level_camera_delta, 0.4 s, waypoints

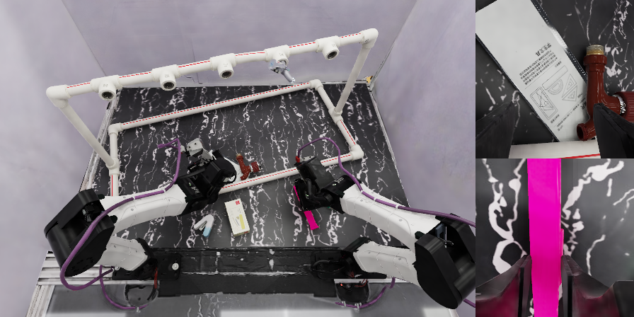R 215 827 316, -11 91 40, 96 0 27, 23. L -69 763 415, -1 51 86, 85 -45 28, 58. Camera 852, -1 86 51, 100 1 0

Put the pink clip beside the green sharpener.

R500500500500500500522 L500500500500500500500
